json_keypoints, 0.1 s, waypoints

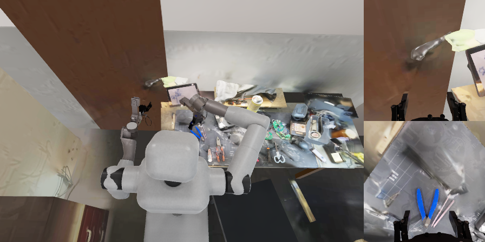R 424 -107 81, 0 0 -100, 64 -77 0, 69. L 567 236 108, 94 -14 -31, -15 -99 0, 70. Camera -164 -32 1217, 48 1 -88, 3 -100 0
{"right": {"points": [424.1, -106.7, 200.6, 395.5, -72.3, 80.7, 452.3, -141.2, 80.6]}, "left": {"points": [454.3, 252.7, 144.3, 560.6, 191.2, 107.7, 573.9, 280.4, 107.5]}}

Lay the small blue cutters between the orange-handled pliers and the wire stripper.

{"right": {"points": [423.7, -105.4, 200.0, 395.2, -70.8, 79.9, 452.8, -140.2, 80.1]}}
